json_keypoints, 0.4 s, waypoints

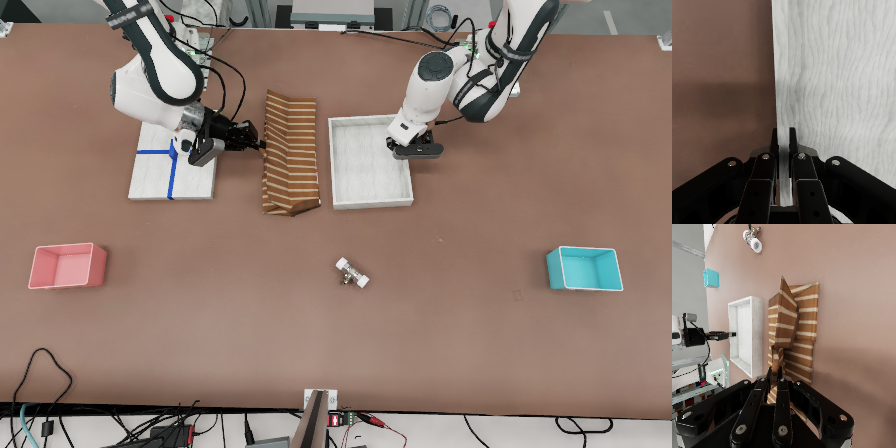R 337 -186 103, -6 69 -72, 6 -71 -70, 12. L 319 229 31, 0 1 -100, 5 -100 -1, 9. Camera 837 30 933, -31 0 -95, -2 100 0
{"right": {"points": [345.2, -268.9, 189.6, 336.4, -174.4, 114.5, 338.4, -197.0, 92.4]}, "left": {"points": [318.0, 226.8, 151.5, 319.3, 213.9, 31.3, 317.8, 243.2, 31.7]}}

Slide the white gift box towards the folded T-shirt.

{"right": {"points": [348.9, -272.5, 186.6, 341.6, -182.5, 107.0, 342.7, -196.8, 93.1]}, "left": {"points": [320.1, 209.8, 147.9, 320.8, 201.0, 27.8, 319.4, 221.2, 28.0]}}
